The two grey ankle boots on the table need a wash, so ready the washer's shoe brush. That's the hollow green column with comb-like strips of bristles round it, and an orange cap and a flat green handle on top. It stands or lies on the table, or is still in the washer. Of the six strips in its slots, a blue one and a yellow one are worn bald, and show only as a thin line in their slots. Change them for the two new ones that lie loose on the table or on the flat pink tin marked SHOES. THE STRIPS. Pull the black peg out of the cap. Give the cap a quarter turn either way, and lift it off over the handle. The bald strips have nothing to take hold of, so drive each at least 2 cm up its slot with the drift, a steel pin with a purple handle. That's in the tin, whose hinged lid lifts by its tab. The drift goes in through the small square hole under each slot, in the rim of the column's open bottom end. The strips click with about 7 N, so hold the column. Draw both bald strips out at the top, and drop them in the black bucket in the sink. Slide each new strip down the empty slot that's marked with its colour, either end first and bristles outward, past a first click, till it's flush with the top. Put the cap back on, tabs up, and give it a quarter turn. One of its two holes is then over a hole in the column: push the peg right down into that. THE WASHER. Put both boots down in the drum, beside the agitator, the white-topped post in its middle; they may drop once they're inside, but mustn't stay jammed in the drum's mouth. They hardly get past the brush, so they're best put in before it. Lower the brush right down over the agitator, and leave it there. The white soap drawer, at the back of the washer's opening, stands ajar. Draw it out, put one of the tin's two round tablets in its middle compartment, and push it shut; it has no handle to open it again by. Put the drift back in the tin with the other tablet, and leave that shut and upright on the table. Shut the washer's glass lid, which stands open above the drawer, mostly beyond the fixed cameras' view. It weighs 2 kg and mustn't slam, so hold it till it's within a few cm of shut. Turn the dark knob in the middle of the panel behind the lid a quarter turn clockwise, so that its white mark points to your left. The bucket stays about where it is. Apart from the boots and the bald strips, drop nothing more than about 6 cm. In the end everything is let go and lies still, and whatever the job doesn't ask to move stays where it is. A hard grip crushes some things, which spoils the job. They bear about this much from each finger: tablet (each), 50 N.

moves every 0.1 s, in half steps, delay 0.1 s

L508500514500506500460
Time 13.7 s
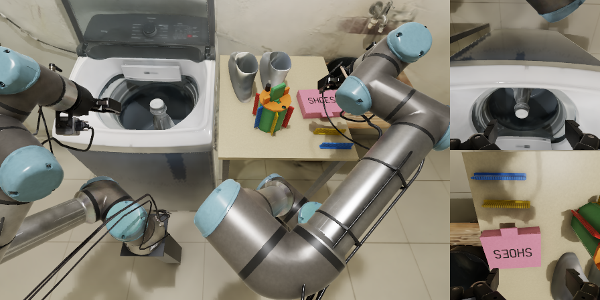C559 R593636390501588548400500503088 L412634364501588548400502500087

L517500530498510501460
L540500565497522503460
L558502597495534506490
L581502632493546506466
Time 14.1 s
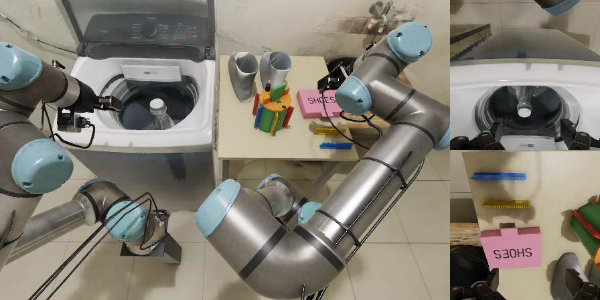C559 R593636390501588548400500503088 L414633368503588547400501504069

L598502661494556508482
L617502676494564508500
L630502683494570508500
L646502676492574509500
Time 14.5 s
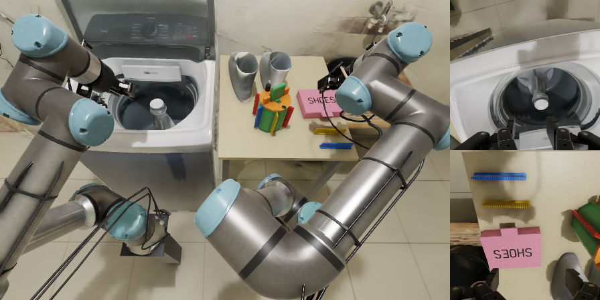C559 R593636390501588548400500503088 L426633385510590543403499526044

L660504667492578509500
L677504652492580509500
L687504638490580509500
L699504622490582509500
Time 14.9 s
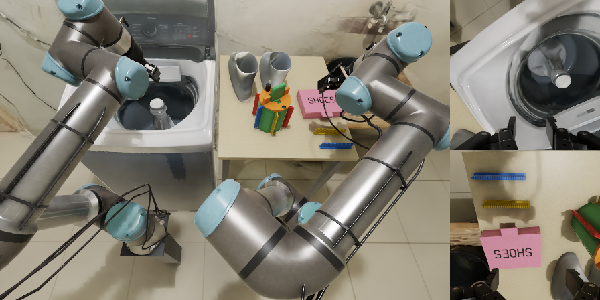C559 R593636390501588548400500503088 L444634405519592535416497555043

L708504609491582511500
L715506592491580511500
L721508578491580511500
L727510555492578509500
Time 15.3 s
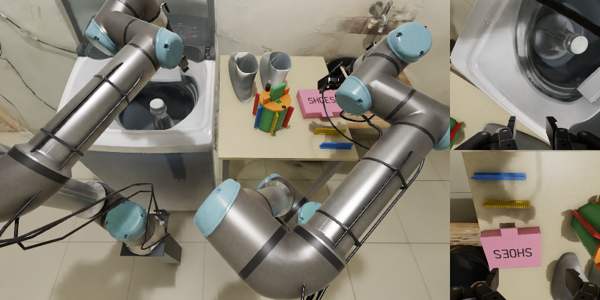C559 R593636390501588548400500503088 L469634419525594524440496580043

L730510538492576509500
L727512520492574509500
L723512507492570509500
L698512499492560509500
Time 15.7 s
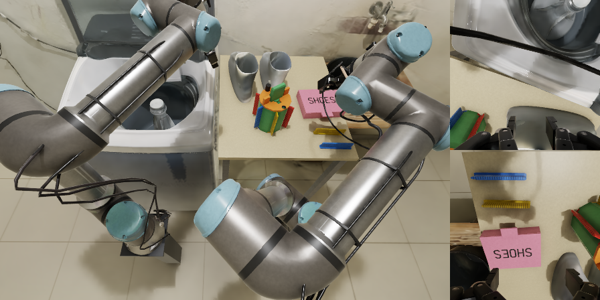C559 R593636390501588548400500503088 L496635424527595512468497595043

L672512497493552506500
L632510494495540506500
L601508495497530503500
L564506498499520502500
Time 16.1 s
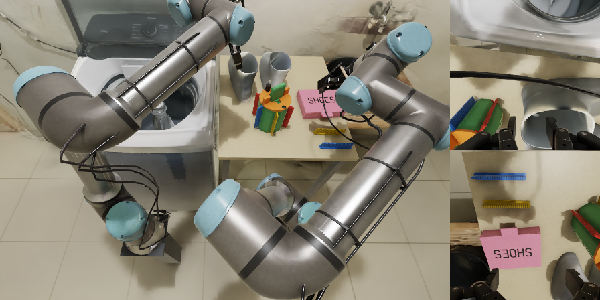C559 R593636390501588548400500503088 L517636424526596503491499600043

L539504499498512501500
L521504500498506501500
L510502499
L506502500
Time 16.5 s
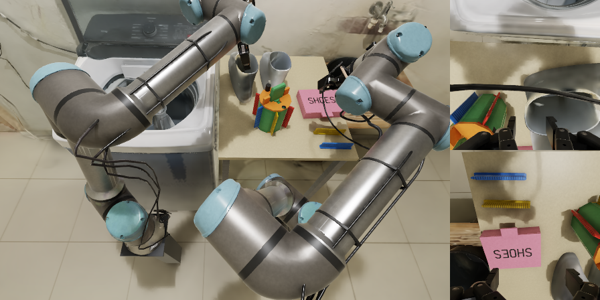C559 R593636390501588548400500503088 L523636424526597501497500600043

hold
hold
hold
hold
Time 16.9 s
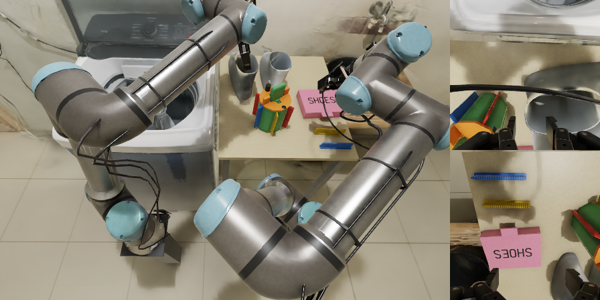C559 R593636390501588548400500503088 L524636424526597500497500600043

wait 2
L504512501500496500500
L511524501500492500500
L515544502502488499500
L518562503502486499500
L513570502502488499500
L509574502500492500500
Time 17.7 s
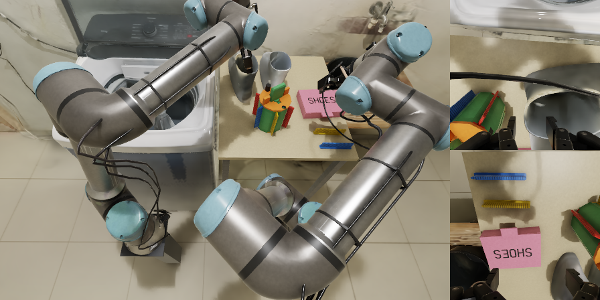C559 R593636390501588548400500503088 L526641424526597502493500600043

L504564501
L502554499
L500536500
L498524501
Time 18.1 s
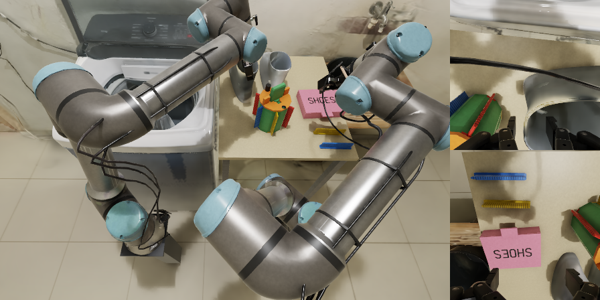C559 R593636390501588548400500503088 L527649425526597502491500600043

L498514501500500500460
L498506501502500499460
L498504501502500499460
hold
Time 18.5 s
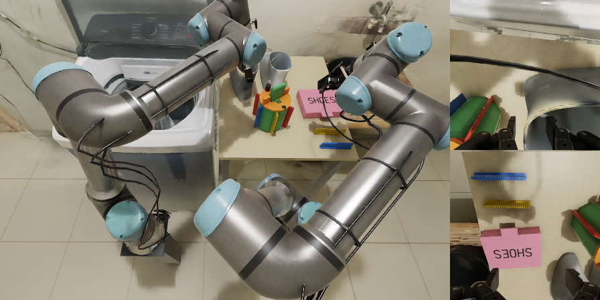C559 R593636390501588548400500503088 L527651425526597502491500600038

L498498499500500500466
L498498499500500500482
L499498498500500500482
L499498498500500500482
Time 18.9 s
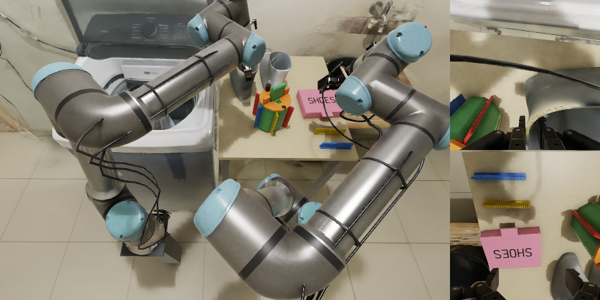C559 R593636390501588548400500503088 L526652425526597503491500600018

L499482498
L500464500
L501422496500498500490
L502382491500496500490
L497346468498486499483
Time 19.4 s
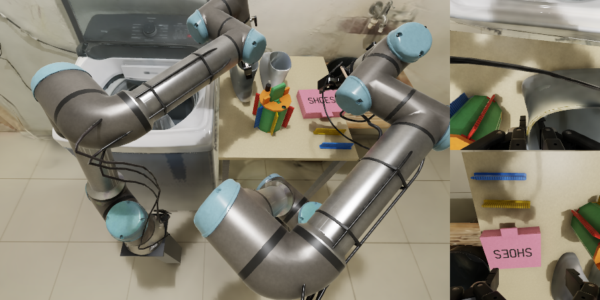C559 R593636390501588548400500503088 L526647424526597503491500600016

L494322443498478499484
L485308421495468497485
L478298404497460497490
L448304403494446495490
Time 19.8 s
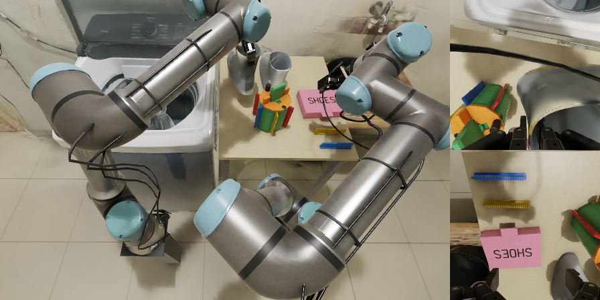C559 R593636390501588548400500503088 L525628418526597503483501598015

L420312407493434496490
L374348433490420495490
L336382459490408495490
L304424487489402493490
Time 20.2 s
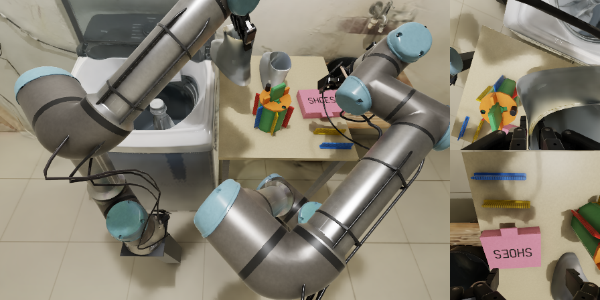C559 R593636390501588548400500503088 L517606408526596507458505591015

L286454510489400493490
L275478523488398493490
L271490531488398493490
L268494534488398493490
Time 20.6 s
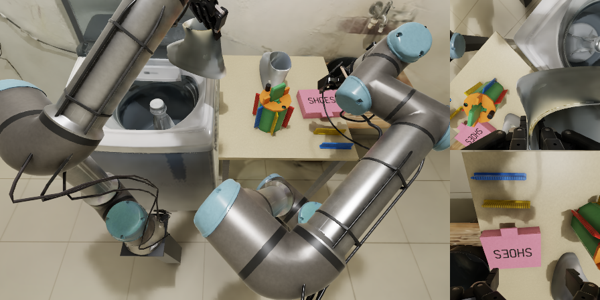C559 R593636390501588548400500503088 L492599408525596513425510566015

L267498536488398493490
L267498536488400493490
L267500538488400493490
L281520557488396493490
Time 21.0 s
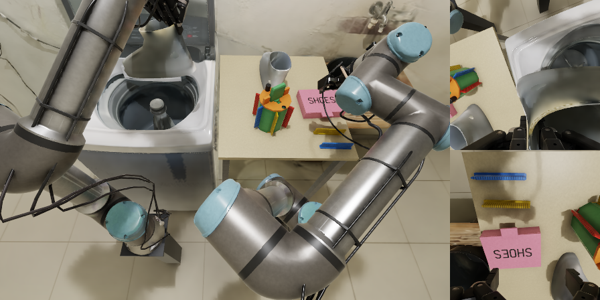C559 R593636390501588548400500503088 L464598412521596517405515529015

L297540575488392493490
L352576605488400493490
L403610631489406493490
L447642629494422487490
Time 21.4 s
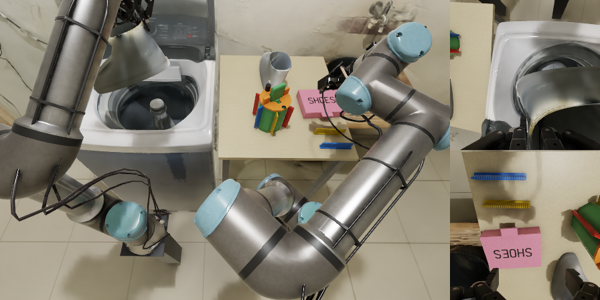C559 R593636390501588548400500503088 L440602421515597520403518486015

L475664618501432481490
L485678582510446472490
L488686550516456464490
L484688517523464458490
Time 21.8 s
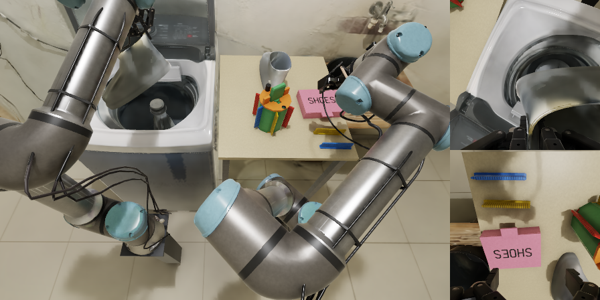C559 R593636390501588548400500503088 L436621435516596524413525458015

L482688495528470454490
L483688484527476458490
L485686479525478463490
L490678482517484474490
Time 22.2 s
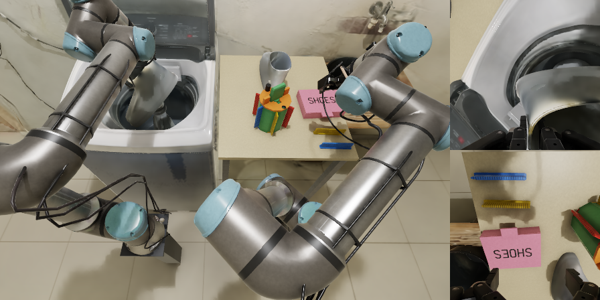C559 R593636390501588548400500503088 L434644436528589536425544450015

L495670485511488482490
L501666489504492493490
L505662494498496501490
L508664498495498506490
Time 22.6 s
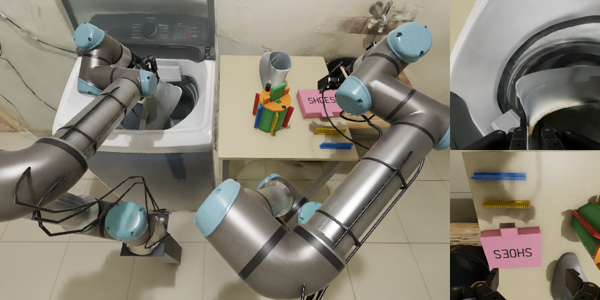C559 R593636390501588548400500503088 L433665434533584543432553449015

L511662501492498509490
L511662501491498511490
L513662502491500511490
L511654503491500511490
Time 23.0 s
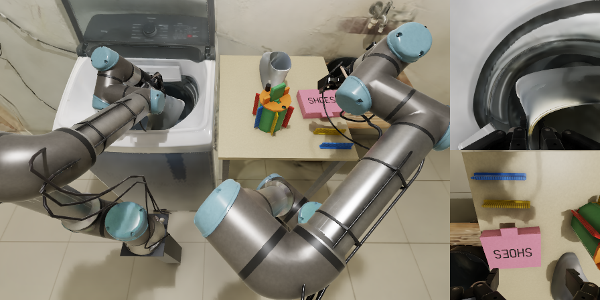C559 R593636390501588548400500503088 L434684434530586541431550447015

L511646503493500511490
L509616502494500508490
L506590500495500506490
L504560501
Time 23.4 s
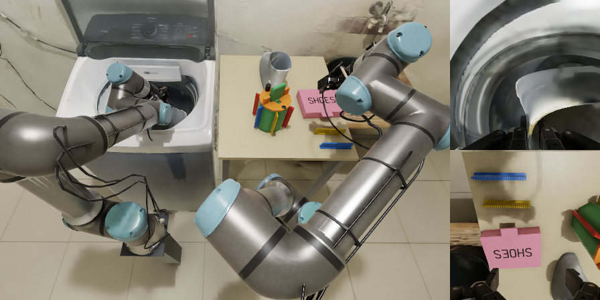C559 R593636390501588548400500503088 L435702434527589538429545446015

L502538501
L502522501499500502540
L501512502499498502540
L501506502501498502540
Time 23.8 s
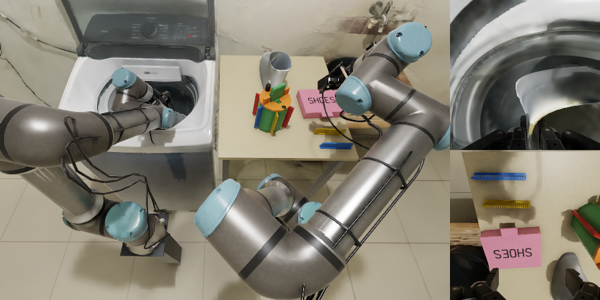C559 R593636390501588548400500503088 L436707434526589537428543445015

L501504502500498500540
L501504502500500500534
L500502500500500500518
hold
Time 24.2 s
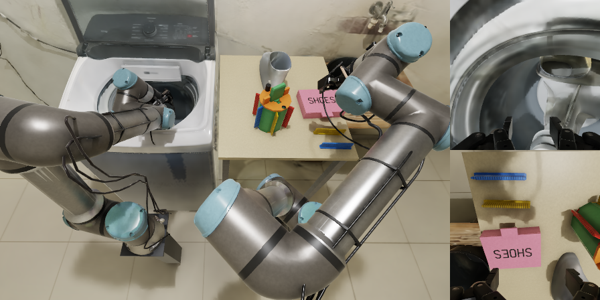C559 R593636390501588548400500503088 L436708434525589537428543445054

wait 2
L500484500
L500468500
L500430500
L501392502
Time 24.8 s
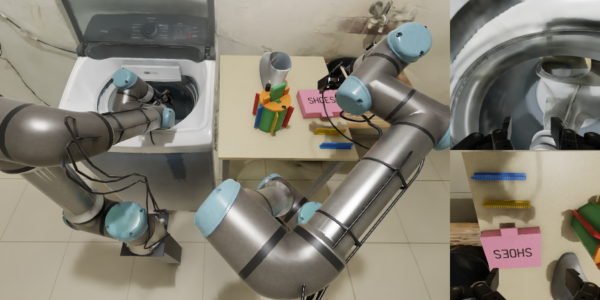C559 R593636390501588548400500503088 L436707434525590537428543445055

L511352501500506500500
L523322499502512501500
L560316497506530505488
L594318495509546510489
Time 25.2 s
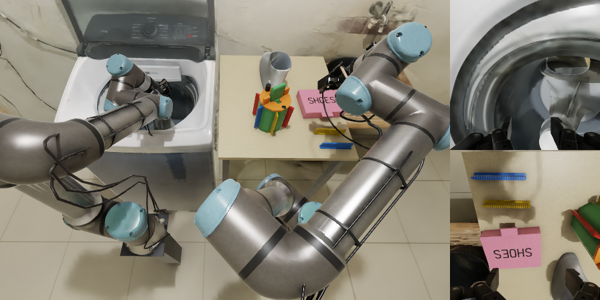C559 R593636390501588548400500503088 L437692434526590536427543446055

L633340492512566513489
L662358489515580516490
L681374490516592518495
L691384489518596518500
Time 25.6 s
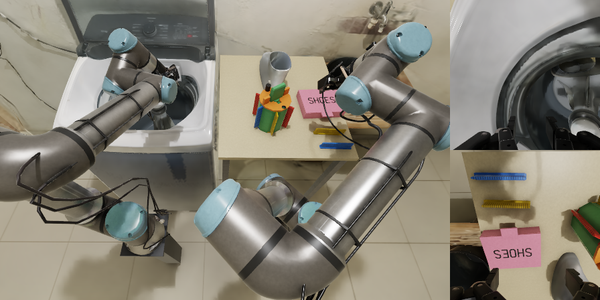C559 R593636390501588548400500503088 L451672434530589533414540468043

L697390487518600518500
L701398488518602520500
L705404487518604520500
L707410486518604520500
